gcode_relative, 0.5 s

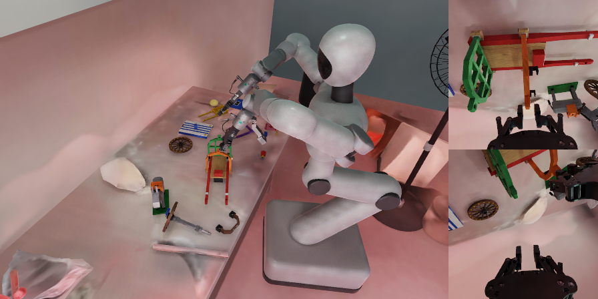R 484 -95 290, 66 31 -68, 0 91 41, 19. L 463 36 197, 49 4 -87, -8 100 0, 18. Camera 349 975 1016, 8 -74 -66, -99 -11 0

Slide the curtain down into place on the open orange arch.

T1 G91 G1 X-8.1 Y-8.2 Z-6.9 A-0.6 B1.3 C0.1 S59.4
T2 G91 G1 X0.1 Y0.8 Z1.3 A-2.0 B0.4 C0.5 S58.0
